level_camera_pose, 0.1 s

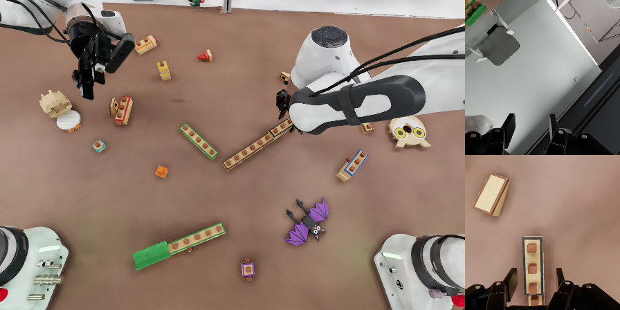R 203 719 400, 0 100 1, 58 1 -81, 53. L -281 458 335, 32 -9 -94, 69 -66 30, 46. Camera 790, 3 93 37, 100 -3 0
R551680350500600501558501419053 L430615334532491406569434530046

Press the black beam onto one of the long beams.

R549682352500600501558501419053 L430615334532491406569434530047
